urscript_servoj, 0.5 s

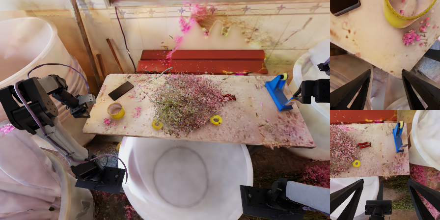R joints -13 75 92 -78 -6 -12, 282 -408 315, 48 -1 -88, 0 -100 1, 90. L joints 37 110 76 -57 12 92, 296 540 69, 11 -17 -98, -82 -57 1, 65. Camera -82 -2 725, 54 14 -83, 14 -99 -7
servoj([-0.2255, 1.3135, 1.5988, -1.3603, -0.0975, -0.2084]) # right
rq_move(0) # right
servoj([0.6451, 1.9216, 1.3342, -0.9984, 0.2014, 1.6087]) # left
rq_move(71) # left

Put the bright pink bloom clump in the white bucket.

servoj([0.6058, 1.5958, 0.8924, -0.5071, 0.2431, 0.7935]) # left
rq_move(98) # left
